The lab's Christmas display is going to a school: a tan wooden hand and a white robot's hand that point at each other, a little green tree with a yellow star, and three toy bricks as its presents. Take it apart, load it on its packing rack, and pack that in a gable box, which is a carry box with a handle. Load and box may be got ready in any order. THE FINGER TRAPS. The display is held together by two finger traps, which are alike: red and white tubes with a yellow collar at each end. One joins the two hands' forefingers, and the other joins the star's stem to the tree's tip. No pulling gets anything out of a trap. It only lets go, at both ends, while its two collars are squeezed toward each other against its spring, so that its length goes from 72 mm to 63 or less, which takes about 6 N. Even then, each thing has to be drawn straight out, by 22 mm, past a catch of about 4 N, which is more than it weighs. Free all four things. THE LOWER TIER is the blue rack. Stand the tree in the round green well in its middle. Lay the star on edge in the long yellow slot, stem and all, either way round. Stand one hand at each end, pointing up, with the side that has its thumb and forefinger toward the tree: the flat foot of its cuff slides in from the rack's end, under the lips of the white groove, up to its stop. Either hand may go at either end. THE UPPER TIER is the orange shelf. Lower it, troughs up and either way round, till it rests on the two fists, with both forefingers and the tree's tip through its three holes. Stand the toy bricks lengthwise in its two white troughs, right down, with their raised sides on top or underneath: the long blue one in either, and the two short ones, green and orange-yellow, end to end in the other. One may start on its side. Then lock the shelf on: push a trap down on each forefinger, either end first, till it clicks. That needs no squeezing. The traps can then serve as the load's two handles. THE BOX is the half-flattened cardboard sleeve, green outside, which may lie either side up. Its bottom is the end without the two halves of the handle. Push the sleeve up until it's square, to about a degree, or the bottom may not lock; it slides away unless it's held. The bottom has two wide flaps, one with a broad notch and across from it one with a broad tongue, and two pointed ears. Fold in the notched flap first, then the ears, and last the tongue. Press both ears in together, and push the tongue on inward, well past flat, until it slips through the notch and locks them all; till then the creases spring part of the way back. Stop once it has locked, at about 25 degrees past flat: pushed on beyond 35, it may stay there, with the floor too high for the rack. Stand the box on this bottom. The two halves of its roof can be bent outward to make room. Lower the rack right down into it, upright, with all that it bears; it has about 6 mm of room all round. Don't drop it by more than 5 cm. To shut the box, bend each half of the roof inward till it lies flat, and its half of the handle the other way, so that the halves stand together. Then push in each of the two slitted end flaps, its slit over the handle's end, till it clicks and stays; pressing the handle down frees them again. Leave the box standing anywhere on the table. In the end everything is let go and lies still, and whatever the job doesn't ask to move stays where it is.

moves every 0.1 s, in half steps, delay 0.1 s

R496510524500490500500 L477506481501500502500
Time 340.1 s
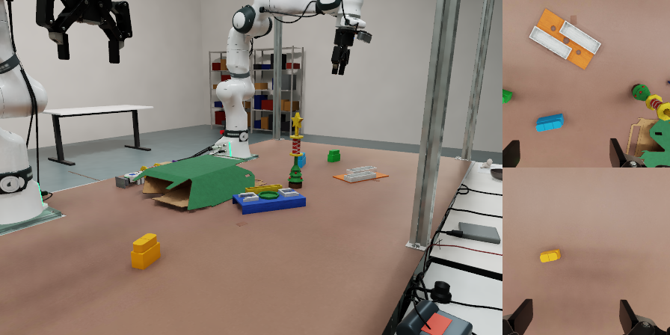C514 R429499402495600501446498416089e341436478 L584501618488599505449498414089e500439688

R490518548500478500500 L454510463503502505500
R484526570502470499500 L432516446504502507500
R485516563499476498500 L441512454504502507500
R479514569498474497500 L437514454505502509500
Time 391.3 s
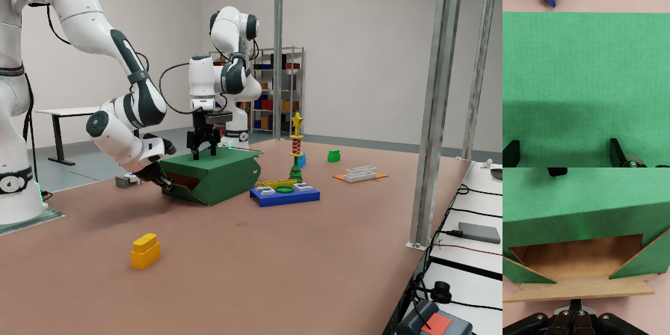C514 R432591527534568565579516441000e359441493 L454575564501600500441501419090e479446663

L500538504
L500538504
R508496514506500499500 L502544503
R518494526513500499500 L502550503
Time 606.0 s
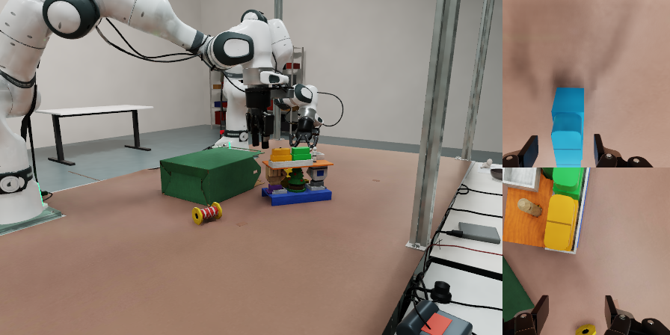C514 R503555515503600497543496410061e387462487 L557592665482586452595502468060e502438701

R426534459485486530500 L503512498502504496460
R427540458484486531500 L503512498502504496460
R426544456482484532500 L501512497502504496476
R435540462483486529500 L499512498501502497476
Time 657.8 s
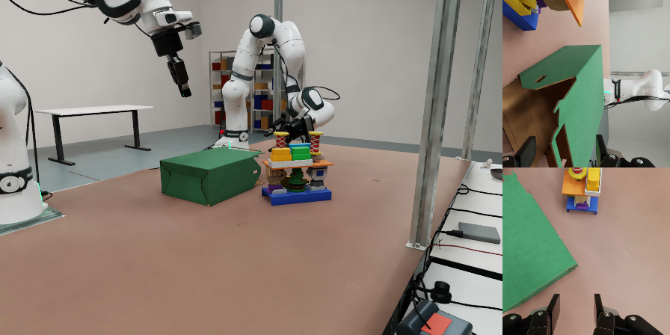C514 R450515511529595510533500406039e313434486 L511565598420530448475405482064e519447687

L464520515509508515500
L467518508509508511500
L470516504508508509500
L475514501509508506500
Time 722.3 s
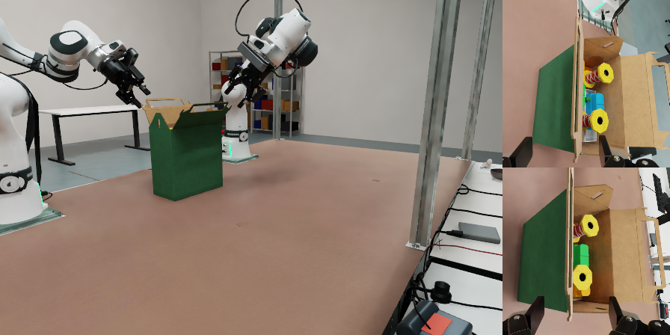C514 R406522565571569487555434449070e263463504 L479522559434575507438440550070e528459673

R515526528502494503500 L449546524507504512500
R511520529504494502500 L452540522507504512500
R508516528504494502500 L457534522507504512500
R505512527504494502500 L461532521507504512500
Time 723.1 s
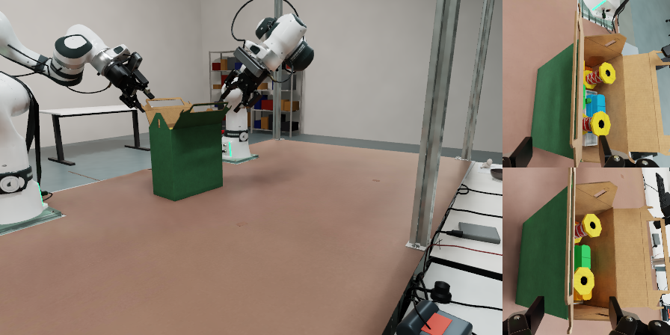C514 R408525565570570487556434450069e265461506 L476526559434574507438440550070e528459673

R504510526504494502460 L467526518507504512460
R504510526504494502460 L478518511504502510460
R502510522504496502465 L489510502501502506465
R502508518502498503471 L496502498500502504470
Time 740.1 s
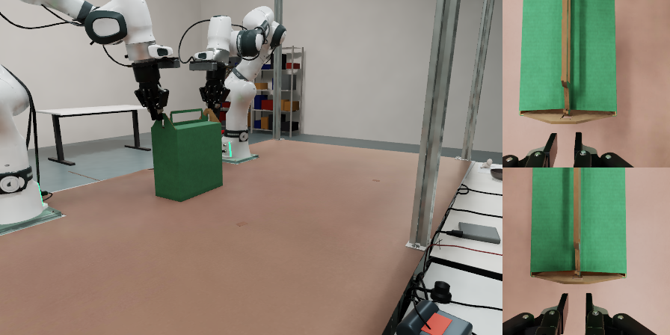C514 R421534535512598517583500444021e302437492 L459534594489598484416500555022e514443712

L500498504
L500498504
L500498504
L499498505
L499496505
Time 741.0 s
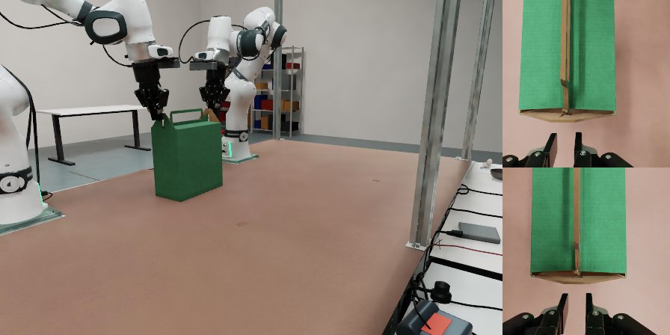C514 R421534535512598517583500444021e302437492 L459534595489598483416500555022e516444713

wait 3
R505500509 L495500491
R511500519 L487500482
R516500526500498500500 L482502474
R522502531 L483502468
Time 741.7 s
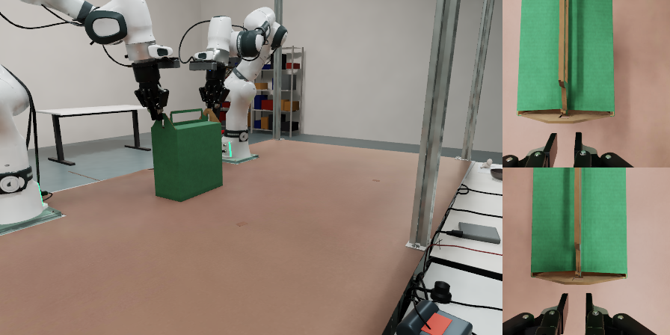C514 R421534536512598517583500444021e302436492 L458534594487598482417499555022e516444712

R523502530 L487502468
R525504529 L491504466
R527506528 L493506465
R526506527 L491506466
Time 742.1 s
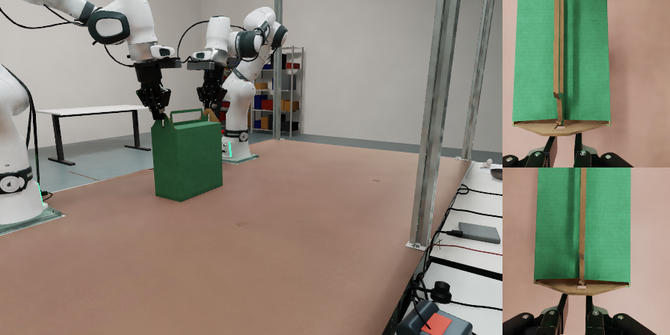C514 R422534538511598517584500445021e304436493 L456534592486597482417499556022e516444710

R528508527 L491508466
R528508527 L489510467
R526508524 L488510470
R522506521 L491510473
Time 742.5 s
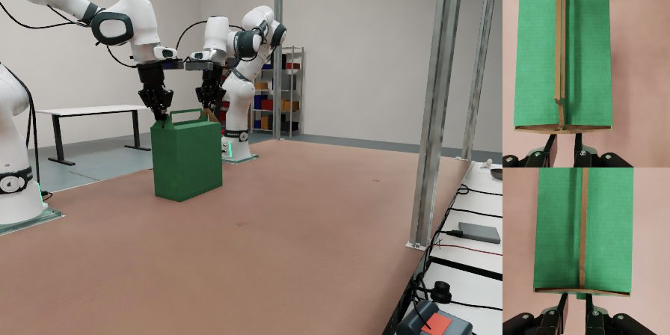C514 R423535540510598517584500446021e306435493 L455535590487597482417500556022e515443708

R520504518 L491510477
R519502516502506496500 L492512479
R519502516502506496500 L492512479
R516502514 L492512479
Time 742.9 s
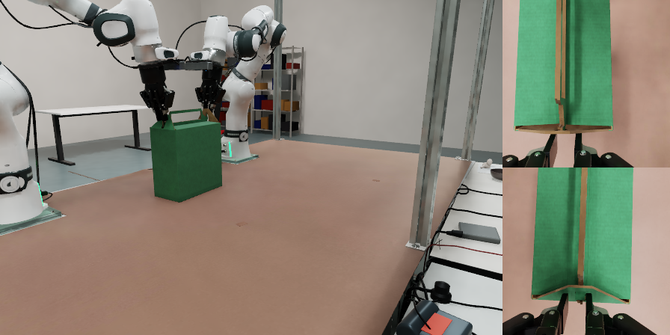C514 R424535541511598517584500446021e308435494 L455534590487597481417500556022e514442707

R512502512 L492510479
R512502512 L492510479
R512502512 L492510479
R509502511 L492510479
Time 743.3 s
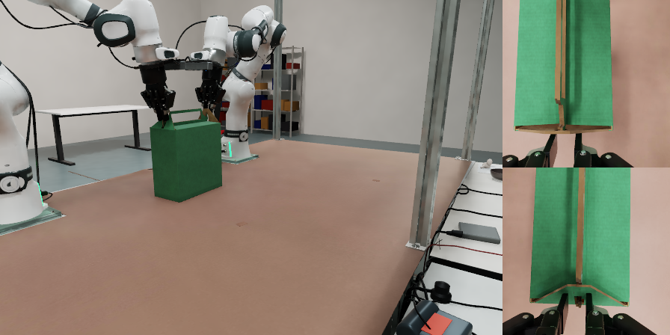C514 R425535541512598518584500445021e308435494 L455534590487597481417500556022e514442707

R508502509 L492510479
R507502507 L492510479
R507502507 L492510479
R507502507 L501506483503498498506
R507500507 L509502488503498498506
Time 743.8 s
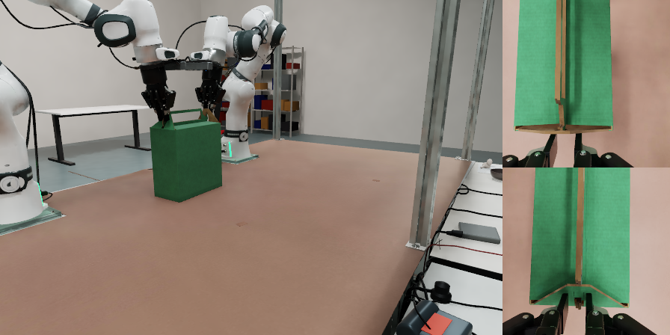C514 R425535542512598518583500445021e308435494 L455534590487597481417500556022e514442707

R507502507 L512500488503498498505
R507502507 L512500488
R507502507 L510498489
R507502507 L504500484
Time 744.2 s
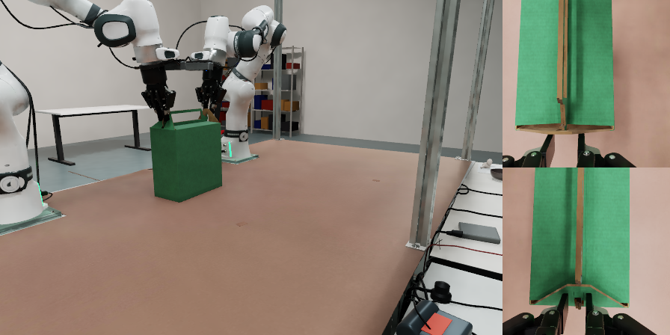C514 R425535542512598518583500445021e308435494 L456535590487597482417500555028e514443707

R507502507 L502502480
R506502506 L497504476
R506502506 L493508474
R503502505 L488510470
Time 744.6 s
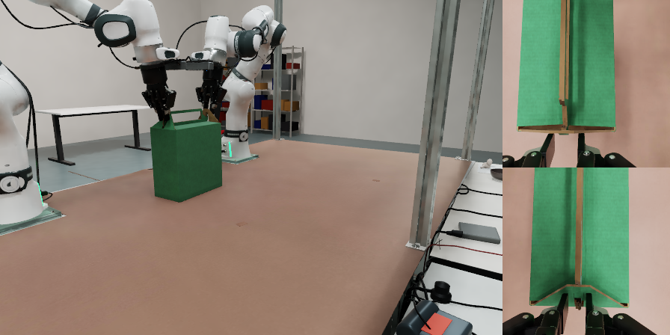C514 R425535542512598518583500444021e309435494 L456535589487597481417500555028e514442707

R503502505 L487510471
R502502503 L489508474
R502502503 L494506478
R502502503 L496504482
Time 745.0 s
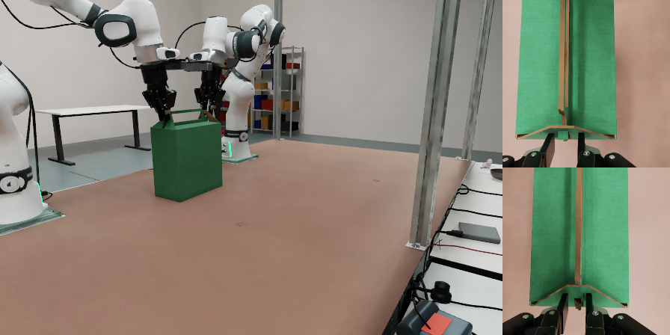C514 R426535542512598518583500444021e309435494 L455535588488597481417500555028e512442705

R502502503 L497504483
R502502503 L498504485
R501504502 L500504488
L500504493
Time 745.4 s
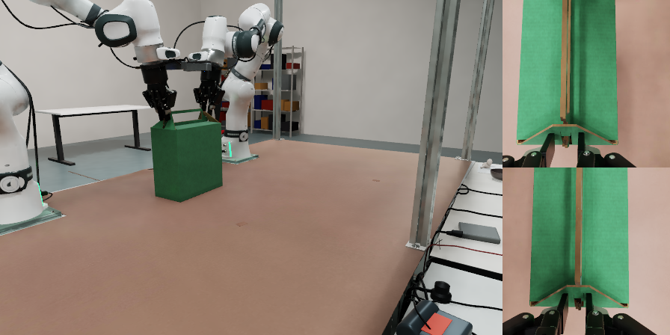C514 R426535542512598518583500444021e309435494 L454535586488598482416500555028e510441704

L500504496
L499504498
L499504498
L499504498
L499504498
L499504498
L499504498
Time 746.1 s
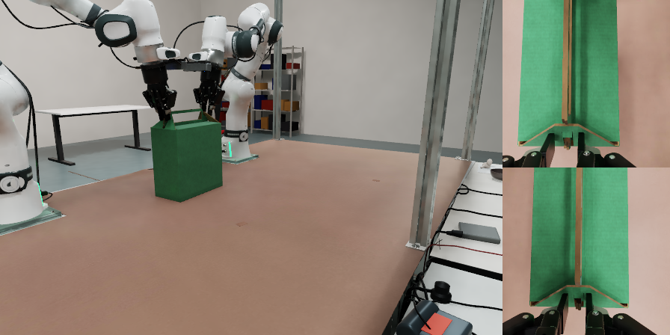C514 R426535542512598518583500444021e309435494 L455535586488598482416500555028e510440704

L499504498
L499504498
L499504498
R494492490 L506492510
R486480478 L512482523
R479470466 L519470535
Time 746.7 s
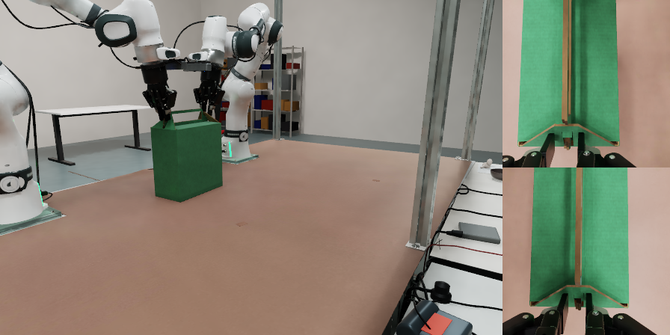C514 R426535542512598518583500444021e309435494 L455535586488598482417500555028e510440704

R470458455 L525460548
R463434447498498501538 L528436553501500502532
R458414443498496501538 L530418552501500502532
R459390445497496499537 L529396551499500503532
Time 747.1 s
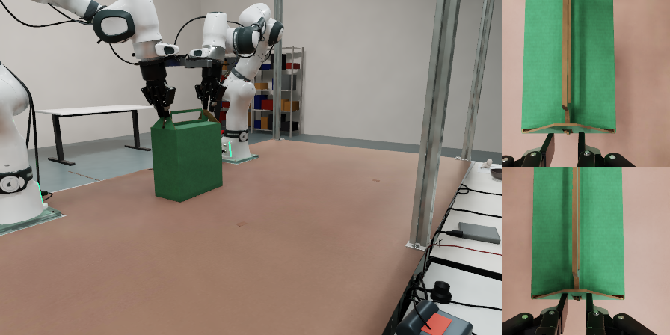C514 R425531540512597519582501443029e306436493 L456531589489598483417500556035e511441707

R462378446496496498523 L527380544498500501518
R468408452495496499510 L524408535
R473444456493496500500 L518444526e533522527
R478478457491496501500 L515478521e522516517
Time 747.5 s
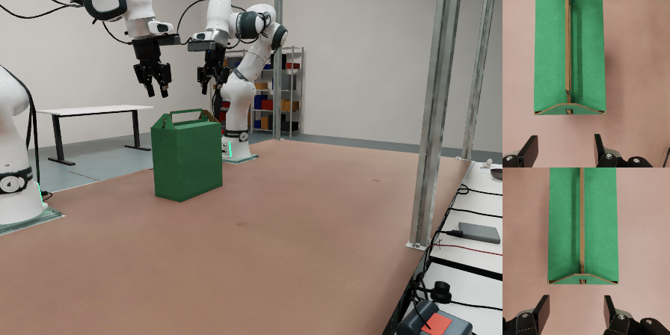C514 R423516538513597521582501443059e299437491 L458516593487598483417499556060e517444713

R481496458491496501500 L514494519
R483498457491496501500 L511498519
R483498457491496501500 L510498517
R483498457491496501500 L510496517
R483498457491496501500 L512496516
R483498457491496501500 L512496516
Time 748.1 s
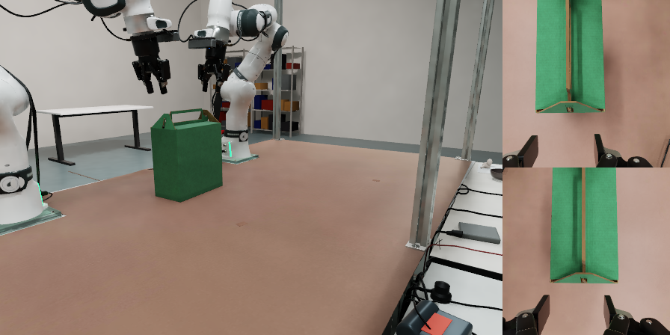C514 R422514538513597521582501443059e298438491 L459515593487598483418499557060e517445714

R484496463491498501500 L512496516
R487496475 L510496517
R490496487 L510496517
R492500495 L511496514
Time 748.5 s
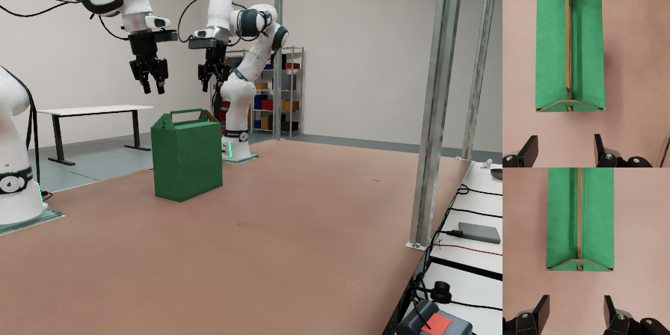C514 R421514534512598518583500444059e297438491 L459515594487598483418499557060e517445714

R492502495 L510494513
R493502497 L510494513
R493502497 L510494513
R493502497 L510494513
R493502497 L510494513
R493502497 L509494511
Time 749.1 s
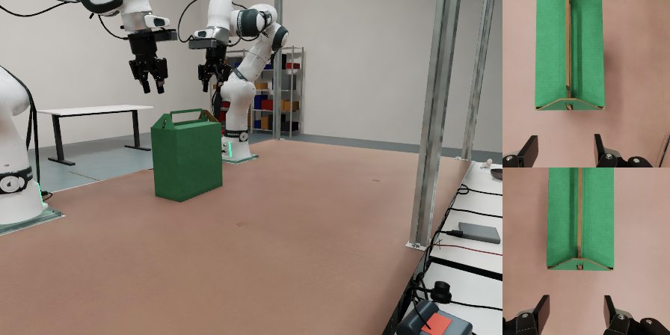C514 R421514533512598518583500444059e297438491 L459515594487598484417499556060e518445714

R493502497 L505496509
R495502499 L501500506
L499504503
L498506501
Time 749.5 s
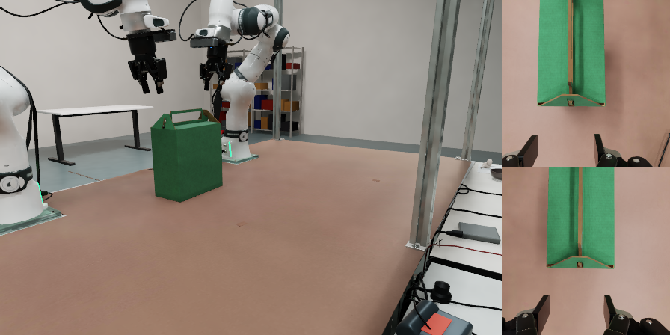C514 R420514533512598517583500444059e296439491 L460514595487598483417499555060e519446715

L498506501
L499506498
L499504498
L499504498
L499504498
L499504498
L499504498
L499504498
L497504499
hold
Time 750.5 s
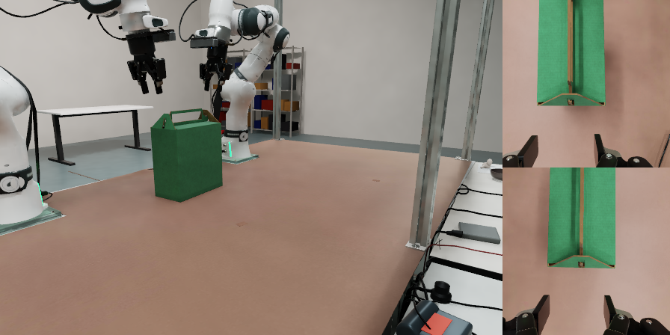C514 R420514533512598517583499444059e296439491 L460514595488598483417499556060e520446716

hold
hold
hold
hold
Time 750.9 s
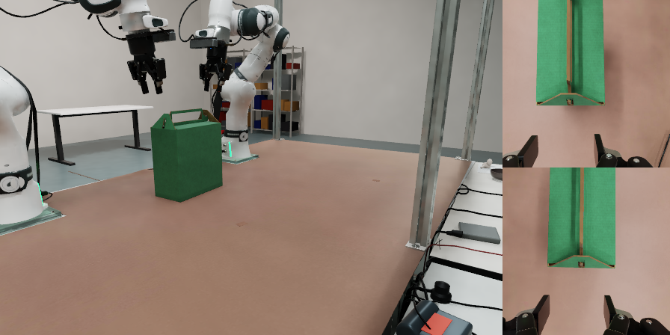C514 R420514533512598517583499444059e296439491 L460515596488598483417499556060e520446716

hold
hold
hold
hold
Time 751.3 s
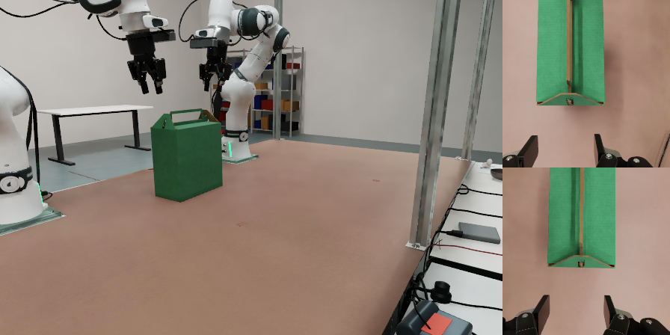C514 R420514533512598517583499444059e296439491 L460515596488598483417499556060e520446716

done
